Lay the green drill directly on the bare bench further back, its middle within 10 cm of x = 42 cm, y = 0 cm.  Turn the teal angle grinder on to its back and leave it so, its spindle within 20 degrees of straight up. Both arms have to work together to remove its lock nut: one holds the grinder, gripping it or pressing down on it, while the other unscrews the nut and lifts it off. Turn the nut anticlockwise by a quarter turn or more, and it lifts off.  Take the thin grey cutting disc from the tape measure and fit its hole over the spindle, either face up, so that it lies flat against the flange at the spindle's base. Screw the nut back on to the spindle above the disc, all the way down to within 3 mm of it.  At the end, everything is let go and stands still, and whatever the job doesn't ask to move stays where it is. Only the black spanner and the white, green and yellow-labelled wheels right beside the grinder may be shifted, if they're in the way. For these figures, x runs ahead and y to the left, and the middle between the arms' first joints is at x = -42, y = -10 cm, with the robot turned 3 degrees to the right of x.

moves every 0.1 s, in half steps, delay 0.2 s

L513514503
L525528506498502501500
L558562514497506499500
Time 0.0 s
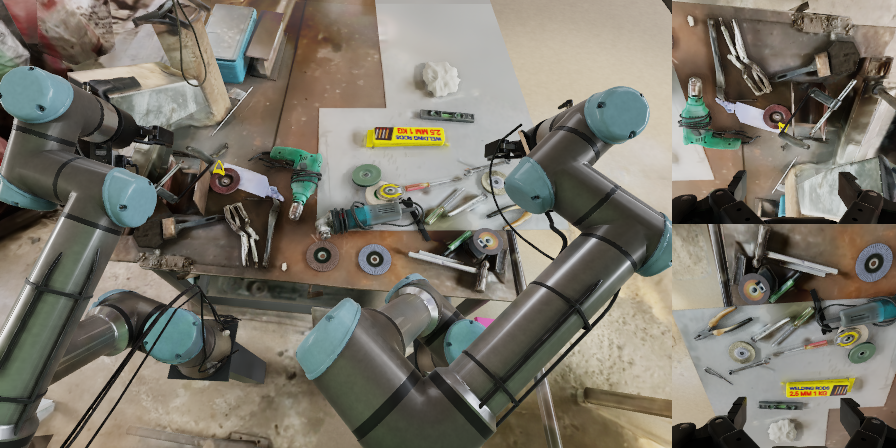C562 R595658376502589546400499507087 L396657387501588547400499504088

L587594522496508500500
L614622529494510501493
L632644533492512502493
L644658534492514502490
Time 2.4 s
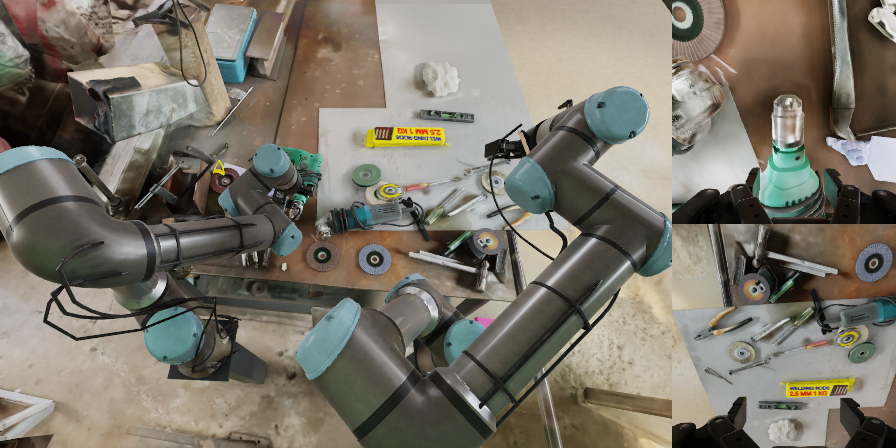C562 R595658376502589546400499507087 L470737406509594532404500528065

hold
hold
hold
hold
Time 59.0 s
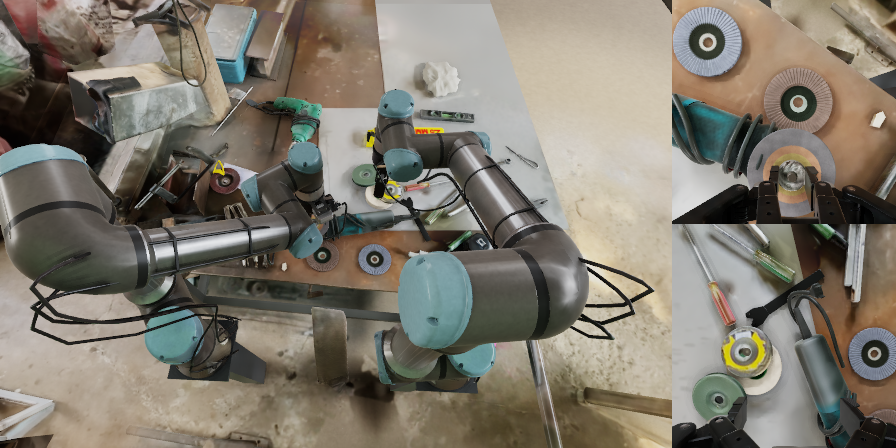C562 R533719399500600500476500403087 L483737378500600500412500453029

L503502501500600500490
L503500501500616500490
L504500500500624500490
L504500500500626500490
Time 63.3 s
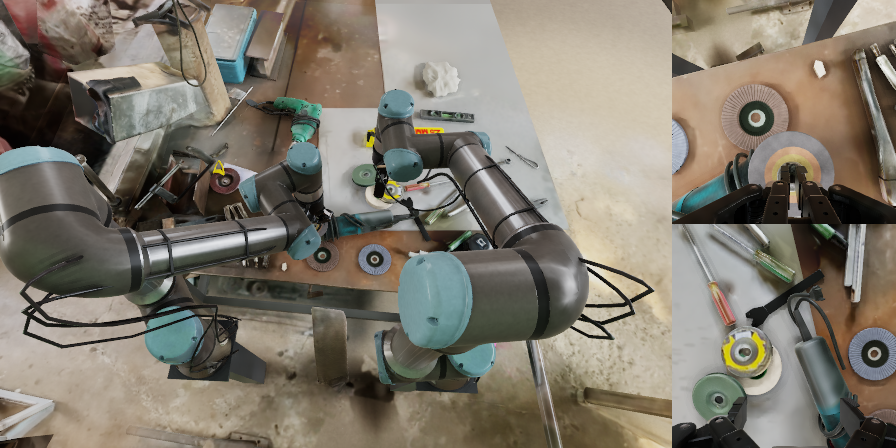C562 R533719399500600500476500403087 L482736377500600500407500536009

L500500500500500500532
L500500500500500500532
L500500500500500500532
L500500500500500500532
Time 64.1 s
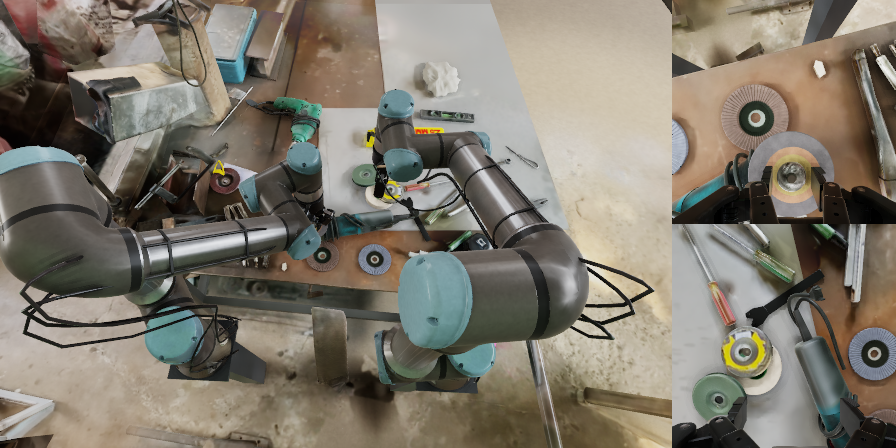C562 R533719399500600500476500403087 L482736377500600500407500536041

L501510502
L501508502
L500506500
hold
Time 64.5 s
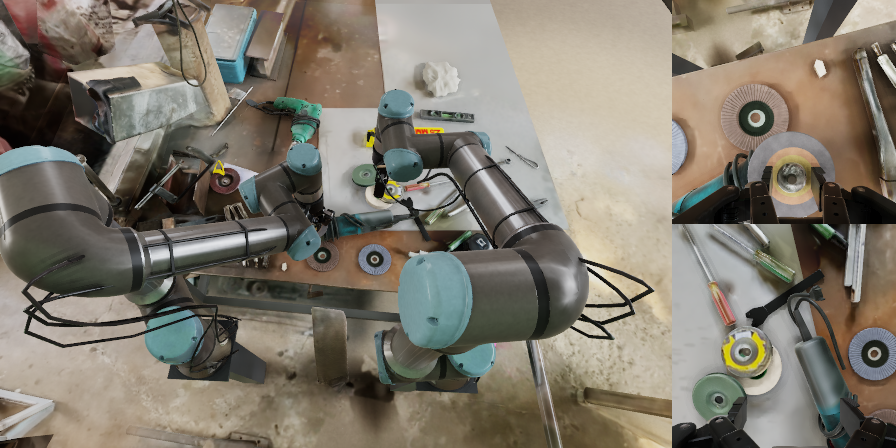C562 R533719399500600500476500403087 L483736377500600500407500536041

L500502500498500501460
L500500500498500501460
L500500500498500501460
hold
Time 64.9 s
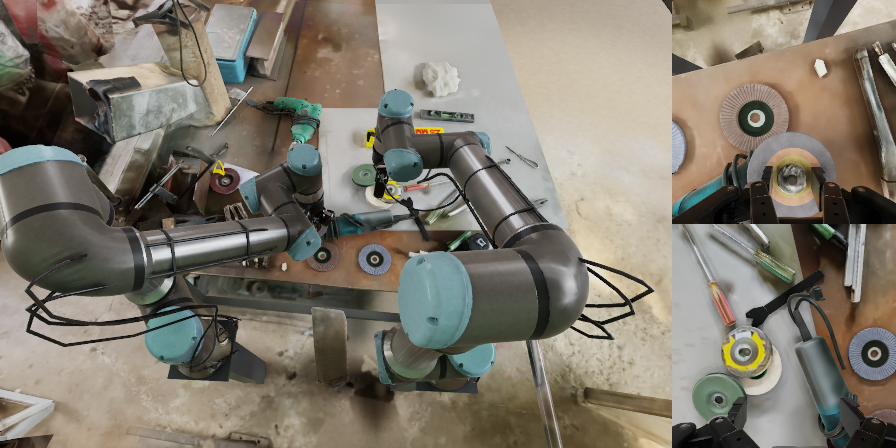C562 R533719399500600500476500403087 L482737377500600500407500536041

L501498502500500500466
L501498502500500500471
L500498500500500500471
L500498500500500500471
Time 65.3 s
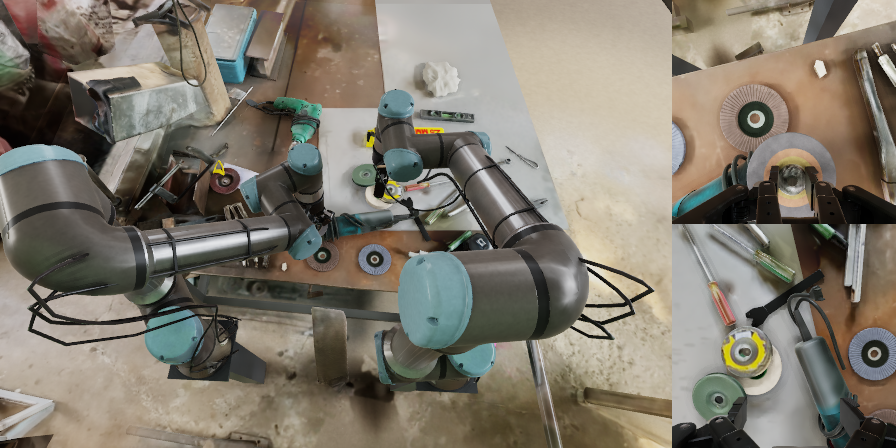C562 R533719399500600500476500403087 L482737377500600499407500536029

L500498500500508500490
L500500500502518499490
L500500500502530499490
L500500500502540499490
L500500500502546499490
L500500500499550498490
L500500500499546498490
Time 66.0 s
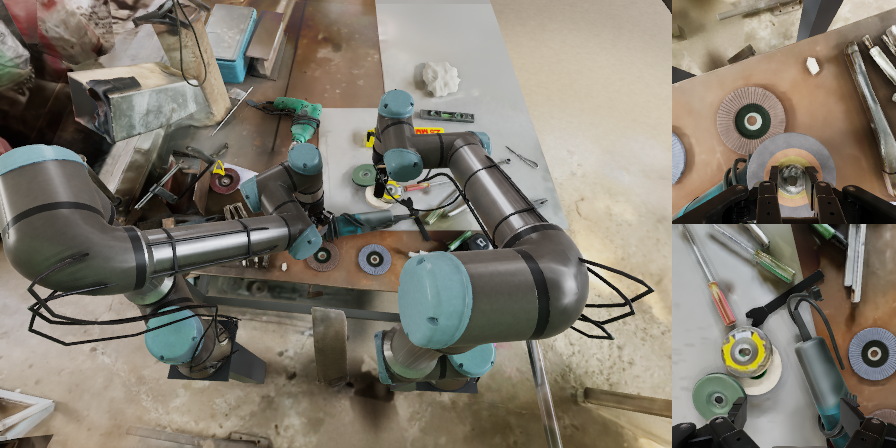C562 R533719399500600500476500403087 L482737377500600500411500546029

L500500500499542498490
L500500500500528500490
L500500500500518500490
L500500500500510500490
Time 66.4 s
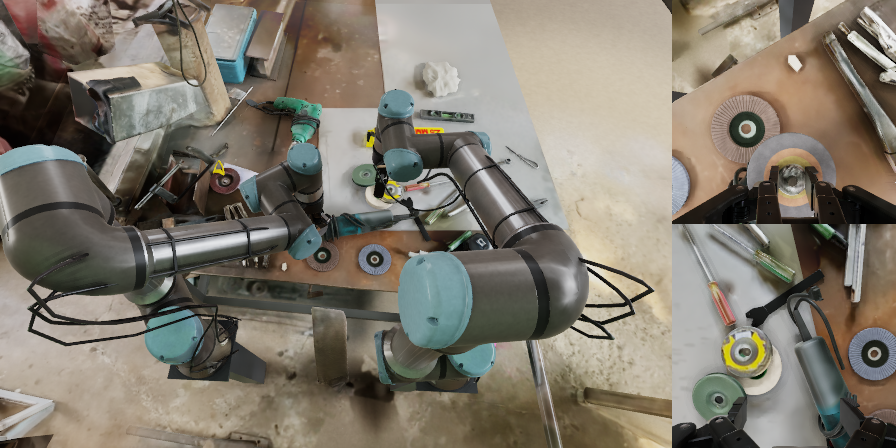C562 R533719399500600500476500403087 L482737377500600500422500562029

hold
hold
hold
L500500500500500500519
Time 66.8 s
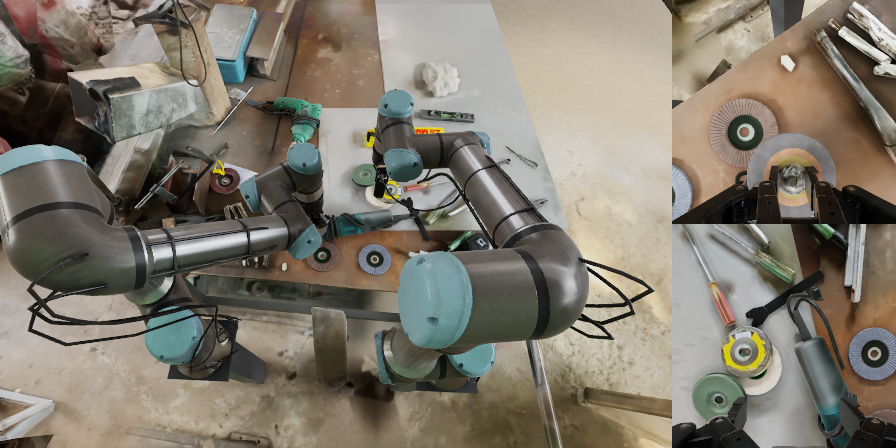C562 R533719399500600500476500403087 L482737377500600500425500566029

L500500500500500500519
L502484499500500500519
L503468501500500500519
L513440514502500499519
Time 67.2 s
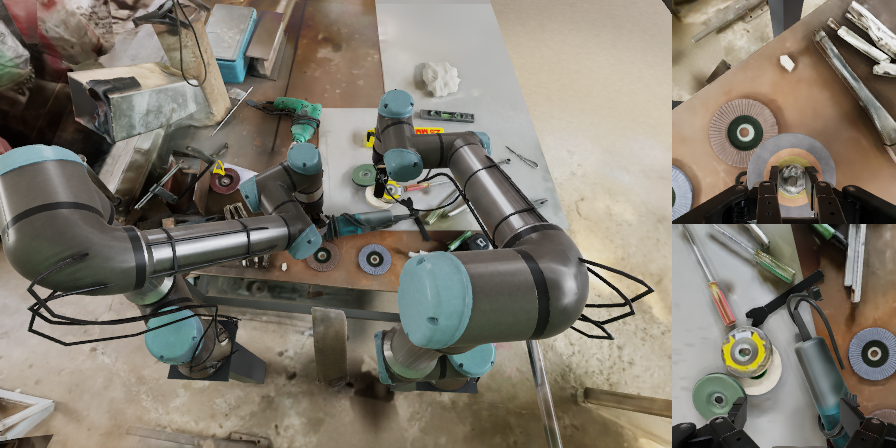C562 R533719399500600500476500403087 L482737377500600499426500567029

L523418524502500499506
L526418530
L526426530
L518446522
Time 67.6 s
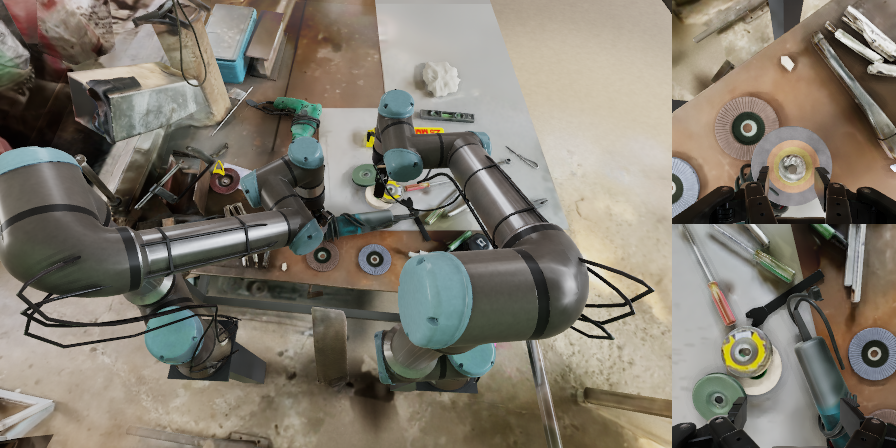C562 R533719399500600500476500403087 L484731378500600500426500567048

L512466514
L506480508
L503490505
L501496502
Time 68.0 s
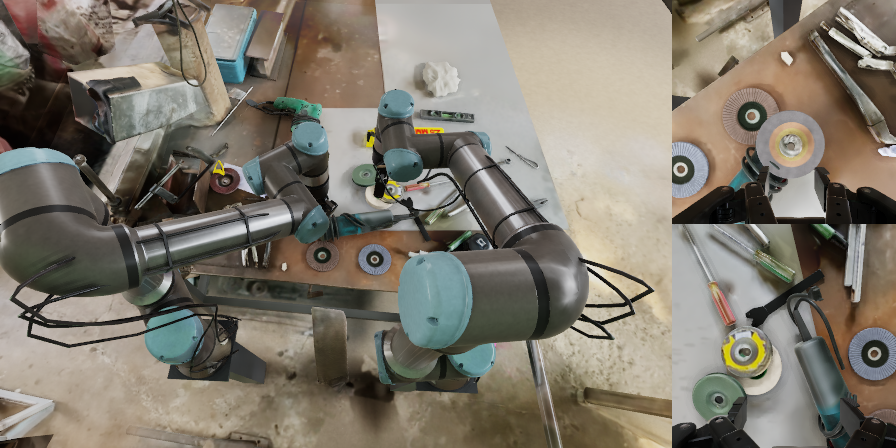C562 R533719399500600500476500403087 L486724381500600500426500567048

hold
hold
hold
hold
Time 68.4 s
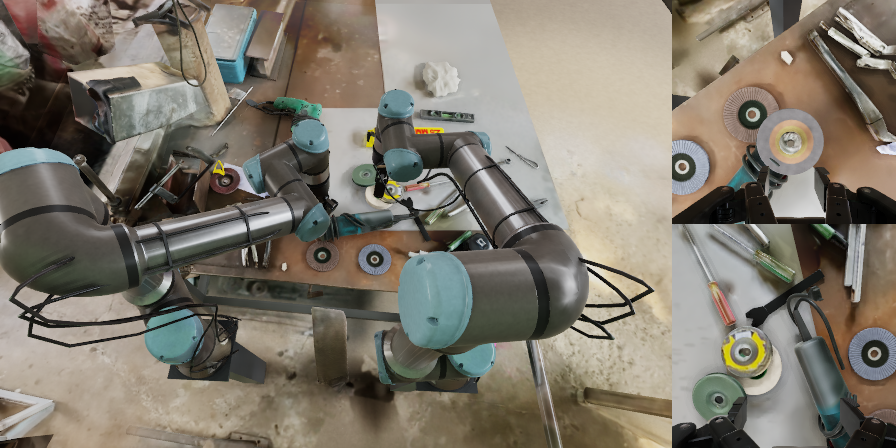C562 R533719399500600500476500403087 L487723381500600500426500567048

hold
hold
hold
hold
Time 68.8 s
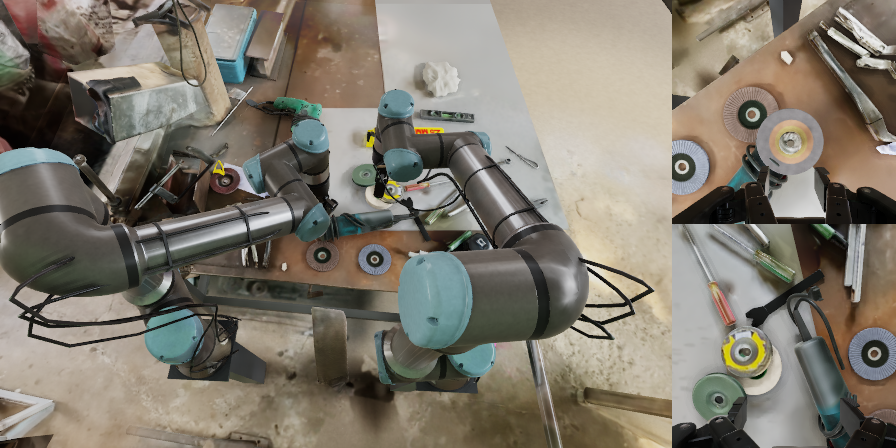C562 R533719399500600500476500403087 L487723381500600500426500567048

hold
hold
hold
hold
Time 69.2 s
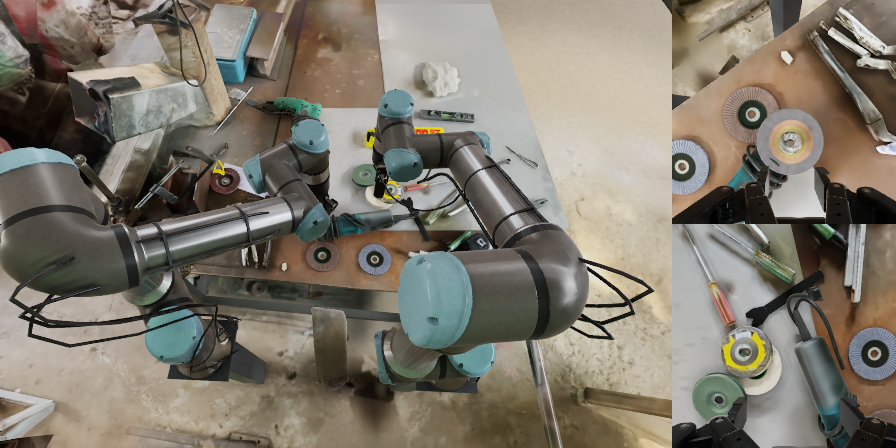C562 R533719399500600500476500403087 L487723381500600500426500567048

hold
hold
hold
hold
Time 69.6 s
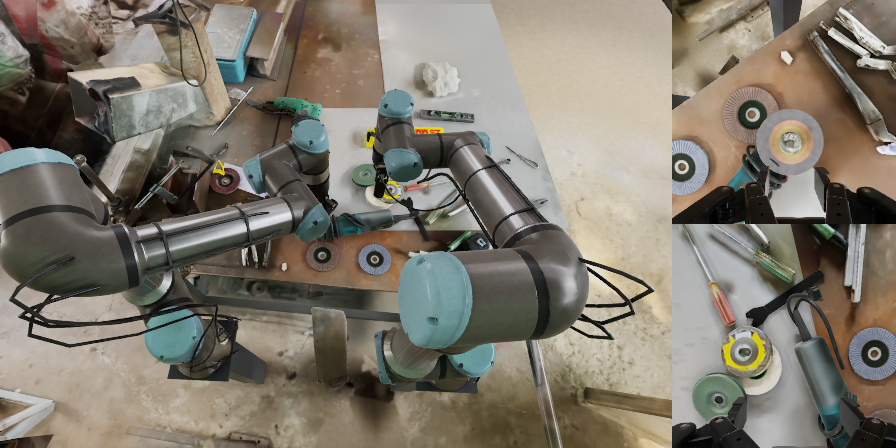C562 R533719399500600500476500403087 L487724381500600500426500567048

done
